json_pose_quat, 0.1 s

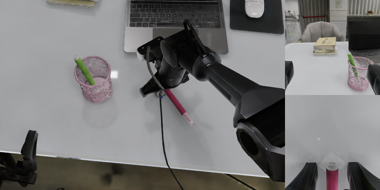R 394 -30 14, 10 7 -99, 59 -80 0, 34. L 180 271 197, 100 -9 2, -9 -99 -6, 89. Camera 8 4 733, 45 3 -89, 7 -100 0
{"right": {"position": [0.394, -0.030, 0.014], "rotation": [0.018, -0.948, -0.312, -0.060], "gripper": 0.034}, "left": {"position": [0.180, 0.271, 0.197], "rotation": [0.012, 0.697, -0.052, 0.715], "gripper": 0.089}}

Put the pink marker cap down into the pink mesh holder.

{"right": {"position": [0.390, -0.032, 0.014], "rotation": [0.016, -0.949, -0.312, -0.051], "gripper": 0.030}}
